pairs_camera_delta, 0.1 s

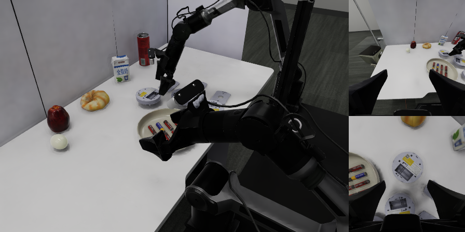R -54 -120 1100, -37 78 51, -14 -59 79, 100. L -26 29 609, -75 8 66, 56 -47 69, 100. Camera 651, -1 -80 -60

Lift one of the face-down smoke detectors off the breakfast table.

R: position x=-15 y=+11 z=+8 rotation rx=+0.3 ry=-0.9 rz=+0.7
